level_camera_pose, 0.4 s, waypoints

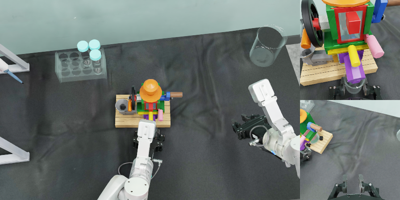R 240 909 384, -32 71 63, 89 -1 46, 24. L 1 1061 409, 14 49 86, 99 1 -17, 36. Camera 1083, 0 90 44, 100 0 0
R560727346468571563589499546024 L500765352514549586599501483036

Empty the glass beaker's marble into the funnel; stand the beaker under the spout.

L500766352515549586599500483051
